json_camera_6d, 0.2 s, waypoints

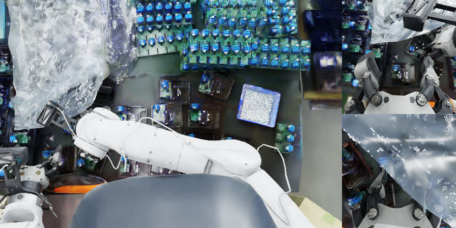R -269 32 985, -43 -5 90, 44 -88 17, 49. L -346 92 879, -6 -74 67, 100 -7 1, 92. Camera 1010, 0 -18 -98
{"right": {"position": [-0.269, 0.032, 0.985], "rotation": [-0.784, -0.471, -0.405, 0.443, -0.881, 0.166], "gripper": 0.049}, "left": {"position": [-0.346, 0.092, 0.879], "rotation": [-0.035, -0.666, -0.745, 0.998, -0.066, 0.012], "gripper": 0.092}}

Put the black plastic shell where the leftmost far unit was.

{"right": {"position": [-0.269, 0.032, 0.983], "rotation": [-0.785, -0.467, -0.406, 0.439, -0.883, 0.168], "gripper": 0.050}, "left": {"position": [-0.346, 0.092, 0.879], "rotation": [-0.035, -0.666, -0.745, 0.998, -0.066, 0.011], "gripper": 0.093}}
